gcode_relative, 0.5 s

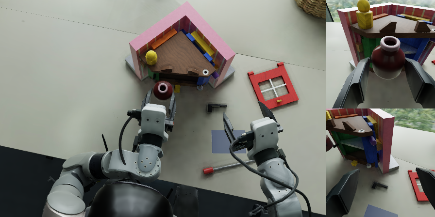R 304 -169 170, 84 46 -28, 48 -88 1, 79. L 310 17 166, 98 2 -18, 2 -100 2, 45. Camera 77 -32 936, 25 5 -97, 20 -98 0

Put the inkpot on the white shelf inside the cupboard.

T1 G91 G1 X0.0 Y0.0 Z0.0 A0.0 B0.0 C0.0 S79.8
T2 G91 G1 X7.7 Y-19.8 Z-13.3 A0.0 B2.6 C1.7 S0.4
